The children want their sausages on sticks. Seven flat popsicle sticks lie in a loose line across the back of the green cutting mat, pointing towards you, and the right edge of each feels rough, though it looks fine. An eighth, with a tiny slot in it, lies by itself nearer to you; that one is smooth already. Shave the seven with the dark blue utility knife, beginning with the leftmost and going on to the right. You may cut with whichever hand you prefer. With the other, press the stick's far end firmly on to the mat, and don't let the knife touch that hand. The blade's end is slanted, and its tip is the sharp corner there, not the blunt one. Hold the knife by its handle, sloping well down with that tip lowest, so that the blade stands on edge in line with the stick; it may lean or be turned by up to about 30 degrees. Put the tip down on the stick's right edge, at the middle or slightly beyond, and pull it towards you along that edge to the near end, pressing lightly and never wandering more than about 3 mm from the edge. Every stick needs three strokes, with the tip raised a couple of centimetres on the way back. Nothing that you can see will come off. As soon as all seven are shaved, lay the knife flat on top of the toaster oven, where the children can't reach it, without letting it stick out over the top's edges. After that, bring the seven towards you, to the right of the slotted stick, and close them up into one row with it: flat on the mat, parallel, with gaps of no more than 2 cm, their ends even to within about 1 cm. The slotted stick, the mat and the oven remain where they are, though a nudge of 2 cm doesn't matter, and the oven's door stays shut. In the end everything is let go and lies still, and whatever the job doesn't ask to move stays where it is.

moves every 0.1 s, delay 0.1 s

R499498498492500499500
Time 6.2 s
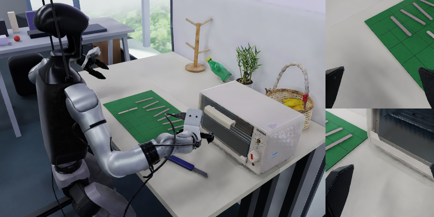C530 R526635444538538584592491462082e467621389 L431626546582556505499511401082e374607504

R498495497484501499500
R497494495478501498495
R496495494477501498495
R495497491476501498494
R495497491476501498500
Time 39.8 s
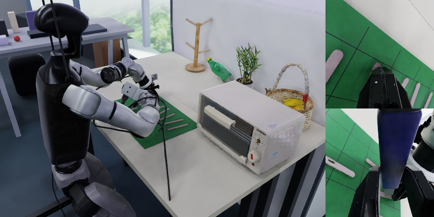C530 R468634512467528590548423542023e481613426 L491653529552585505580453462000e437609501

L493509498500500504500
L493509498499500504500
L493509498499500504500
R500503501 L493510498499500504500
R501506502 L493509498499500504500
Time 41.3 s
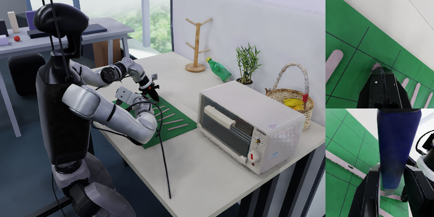C530 R463636508467527591548422540023e480616421 L491653529552585505580454462000e437609501

R483498488 L493509498499500504500
R487494492 L493509498499500504500
R494487499 L493509498499500504500
R501481502 L493509498499501504500
R514482511 L493509498499501504500
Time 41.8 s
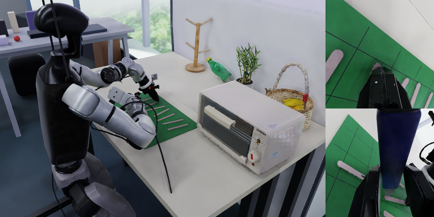C530 R456634504467528590547422542023e480616418 L491653529552585505580454462000e437610501

R523486518 L493509498500500504500
R528499522 L493509498500500504500
R528507521 L493509498500500504500
R520513514 L493509498499500504500
R513513508 L493509498499501504500
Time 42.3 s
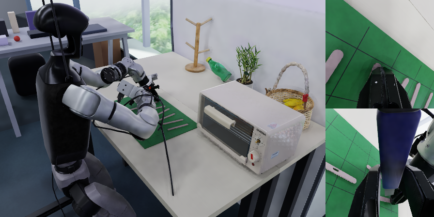C530 R465632511467528590546422542023e481613424 L491653529552585505580454462000e437610501

R507511503 L493509498499501504500
R504510501 L493509498499500504500
R502508499 L493509498500500504500
R501507498 L493509498500500504500
R497505496 L493509498500500504500
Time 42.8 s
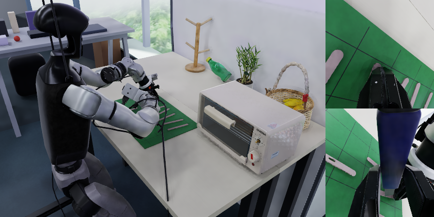C530 R468636513467528590548423541023e480614427 L491653529552585505580453462000e437609501

R494504495 L493509498499501504500
R489503491 L493509498499501504500
R487503488 L493509498499500504500
R483503485 L493509498500500504500
R480503483e496510482 L493509498500500504500
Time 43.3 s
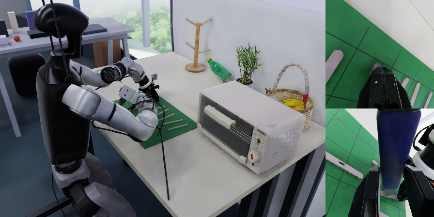C530 R465636510467527591548422540023e480616423 L491653529552585505580453462000e437609501

R479503483e495511482 L493509498500500504500
R481502483 L493509498499500504500
R486497488 L494509498499500504500
R488493492 L494509498499500504500
R494486498 L494509498499500504500
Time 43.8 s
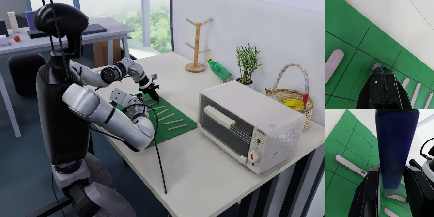C530 R458636504467527590548422541023e479618417 L491653529552585505580454462000e437609501

R500481502 L493509497499501504500
R513483510 L493510497499501504500
R520487515 L494509498500501504500
R520494514 L494509498500500504500
R516500512 L493509498500500504500
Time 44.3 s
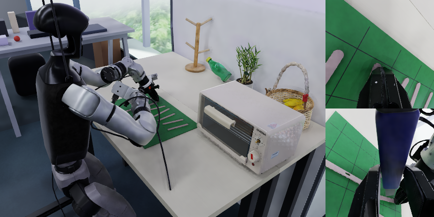C530 R461630507467528590546422541023e480616420 L491653529552585505580454462000e437609501

R513504510 L493509498500500504500
R512505510 L493509497499500504500
R511504508 L493509498499500504500
R508502506 L494509498499500504500
R506501504 L494509498499501504500
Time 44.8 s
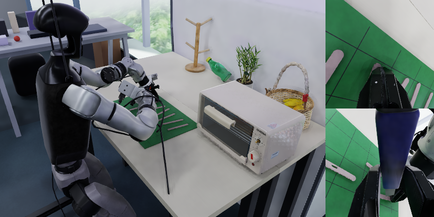C530 R466632511467529590547422542023e480615424 L491653529552586505580454462000e437609501

R504502503 L493509498500501504500
R503504503 L493510497500501504500
R503505503 L494509498500500504500
R503505502 L494509498500500504500
R502502501 L493509498500500504500
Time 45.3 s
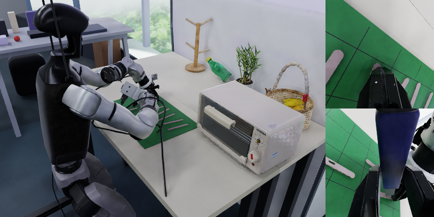C530 R467634512467528590548423542023e480615426 L491653529552585505580454462000e437609501

L493509497499500504500
L493509498499500504500
L493509498499500504500
L493509498499501504500
L493509498500501504500
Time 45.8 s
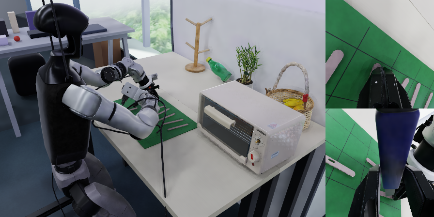C530 R468635513467528590548423542023e479615426 L491653529552585505580454462000e437609501

L494509497500501504500
L494509498500500504500
L493509498500500504500
L493509498500500504500
L493509498499500504500
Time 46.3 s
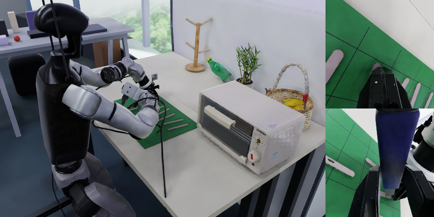C530 R468634513467528590547422542023e479615426 L491653529552585505580454462000e437609501

L493509498499500504500
L493509498499500504500
L494509498499500504500
L493509498499500504500
R499504500 L493509498499500504500
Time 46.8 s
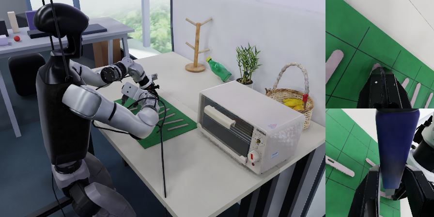C530 R468634513467528590547422542023e479615426 L491653529552586505580454462000e437609501

R498508500 L493509498500500504500
R499509500 L493509498500500504500
R501510498 L493509498500500503500
R498508496 L493509498499501503500
R495505494 L493509498499500504500
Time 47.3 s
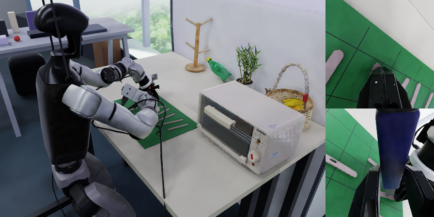C530 R467636513467528590547422541023e479616427 L491653529552585506580454462000e437610501

R490503491 L494510497499501504500
R488503488 L493509498500500504500
R484503485 L493509497499501504500
R482503482 L493509498499500504500
R481503482 L493510498499500504500
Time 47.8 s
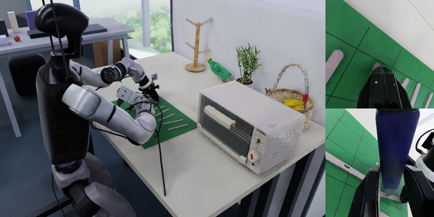C530 R463636509467527590548422541023e479617423 L491653529552585505580454462000e437610501

R481503483 L493509498499500504500
R484499488 L493509498499500504500
R487495492 L493509497499500504500
R495487498 L497503500500500502500
R501482501499500501490 L502496502501500499500
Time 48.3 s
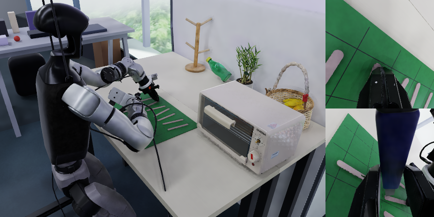C530 R456635504466527590547422541023e478619417 L491653529552585505580453462000e437609501

R507483502499503502490 L505489504
R510488501499505503490 L509482506
R513496500499507502490 L511480499498501497500
R516499500499508502490 L511482492495500495500
R515501499499508501490 L511489483494501494500
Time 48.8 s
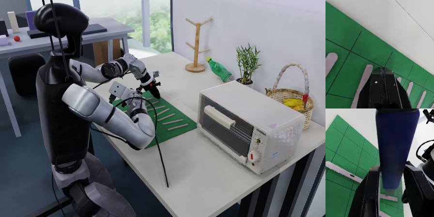C530 R458630504470528591549422540023e479617417 L492650530551586504580455461000e438605502

R514502499500507502490 L514490481494502492500
R511503499500505502490 L513491485495501493500
R509502499500504502490 L509493492496500495500
R507503499499504501490 L508495493497500495500
R506503499499504501490 L508497493497501495500
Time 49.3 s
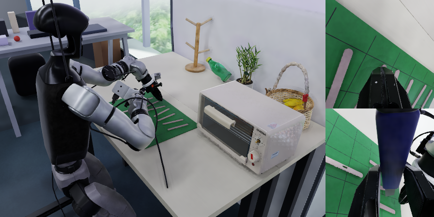C530 R463630505477528593552423536023e479618416 L495649523554584496577448464000e440608499

R506503499499504501490 L508498493497501494500
R505503499500503501490 L508498494497501495500
R505502499500503501490 L508498495497500495500
R504502499500503501490 L508497494498501495500
R504502498500503501490 L506496497499500496500
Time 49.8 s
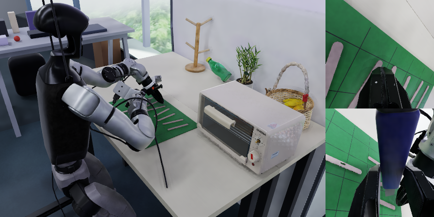C530 R465630505480528594554423534023e479618416 L496650520557582492575444465000e439609499

R502502498 L505495499500500497500
R502501499 L505494500500500497500
R502502499 L505494500
R502502499 L505494500
R501502499 L505494500e497500503
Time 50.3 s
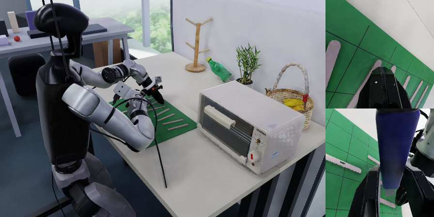C530 R465630504481528594555423533023e479618416 L497651519558581491575443466000e439609499

L504494501
L502497499
L500499501
hold
hold
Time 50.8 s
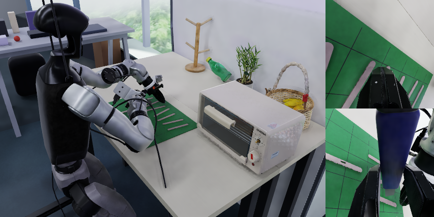C530 R466631504482528594556424533023e479618415 L498649519560580491573441466000e439609499

hold
hold
hold
hold
L499505501
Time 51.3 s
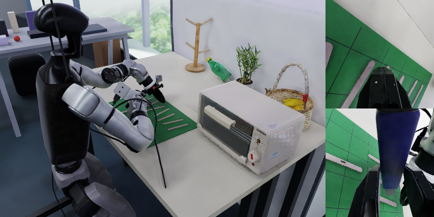C530 R466631504482528594556424533023e479618415 L498649519560579491573441466000e439609499

L499509501
R506500502 L500509501
R512501504 L500508501
R514502506 L499507501
R512503506 L498506501
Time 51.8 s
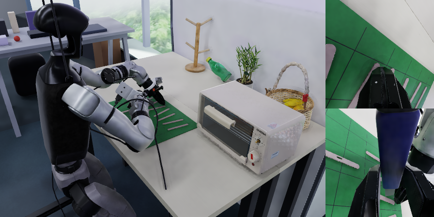C530 R468631505483528595555423533023e479618416 L498652519560579490573440466000e438610500

R507502504 L498504501
R502503503 L498504501500500502500
R501504503 L497505500
R501505503 L496507500501500503500
R501504502 L496506499
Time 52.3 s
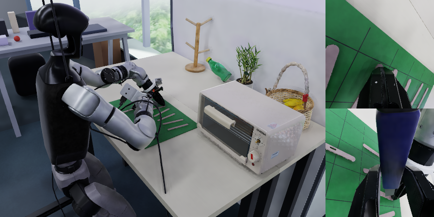C530 R472634506483528594555423533023e479618417 L498653519560579490573440467000e438610500

R499501501 L494508498500501504500
R498499501 L493511498500501505500
R497499501 L492512497500501505500
R497499501 L492511497500501505500
R497499501 L492511497500501505500
